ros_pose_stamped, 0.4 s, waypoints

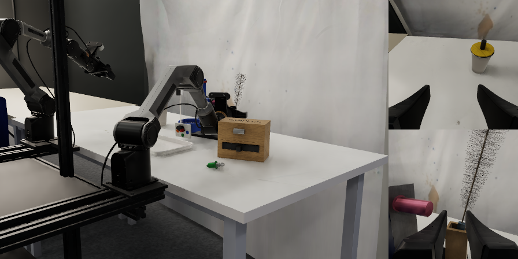R 607 -43 113, 89 44 13, 44 -90 1, 26. L 301 380 234, 82 26 -52, 24 -96 -10, 70. Camera -523 -1103 349, 65 73 -20, 75 -66 0
right_pose: {position: {x: 0.6068, y: -0.0432, z: 0.1134}, orientation: {x: -0.641, y: -0.153, z: -0.734, w: 0.167}}
right_gripper: {position: 0.0258}
left_pose: {position: {x: 0.3010, y: 0.3798, z: 0.2338}, orientation: {x: -0.867, y: -0.081, z: -0.481, w: 0.105}}
left_gripper: {position: 0.0700}

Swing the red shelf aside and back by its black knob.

right_pose: {position: {x: 0.5970, y: -0.0484, z: 0.1472}, orientation: {x: -0.639, y: -0.152, z: -0.735, w: 0.167}}
right_gripper: {position: 0.0262}
left_pose: {position: {x: 0.3484, y: 0.3259, z: 0.2213}, orientation: {x: -0.851, y: 0.015, z: -0.522, w: 0.057}}
left_gripper: {position: 0.0851}
